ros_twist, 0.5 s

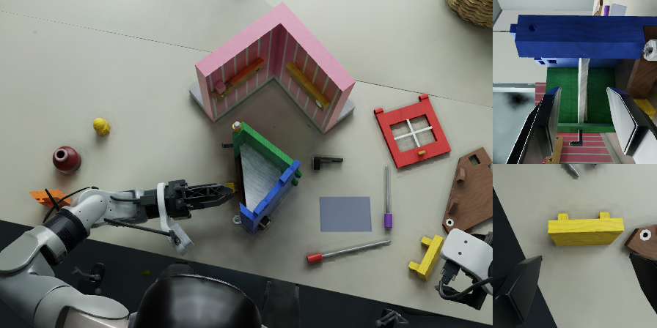R 202 -351 54, 12 34 -93, 94 -34 0, 82. L 238 33 80, 33 -95 0, 0 0 -100, 42. Camera 77 -32 936, 25 5 -97, 20 -98 0

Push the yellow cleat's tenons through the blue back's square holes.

right_twist: {linear: {x: 0.006, y: 0.019, z: -0.045}, angular: {x: -0.02, y: 0.03, z: 0.01}}
right_gripper: {position: 0.083}
left_twist: {linear: {x: 0.000, y: 0.000, z: 0.000}, angular: {x: 0.00, y: 0.00, z: 0.00}}
left_gripper: {position: 0.043}
